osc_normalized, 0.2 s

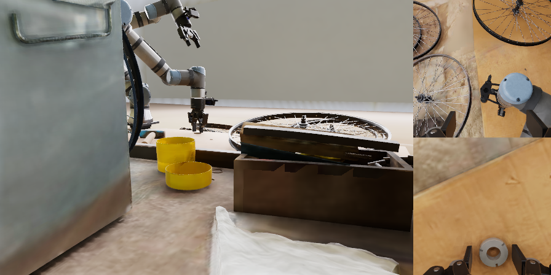R 435 185 13, 0 -4 -100, 95 -32 2, 54. L 371 268 450, 49 -1 -87, -4 -100 0, 88. Camera 1226 -1097 251, -49 85 -18, 87 50 -1

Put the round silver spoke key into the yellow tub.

[0.000, 0.000, 0.000, 0.000, 0.000, 0.000, -0.24, 0.000, 0.000, 0.000, 0.000, 0.000, 0.000, -1.00]
